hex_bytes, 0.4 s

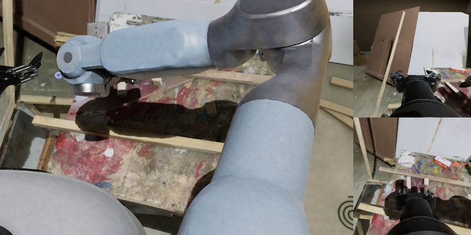R -220 786 531, 1 90 44, 100 0 -2, 53. L -466 698 585, 19 28 94, 98 2 -20, 103. Camera 850, -10 88 47, 99 12 0

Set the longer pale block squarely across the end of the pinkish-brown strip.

7637428338268007C97BC800800800800800800000
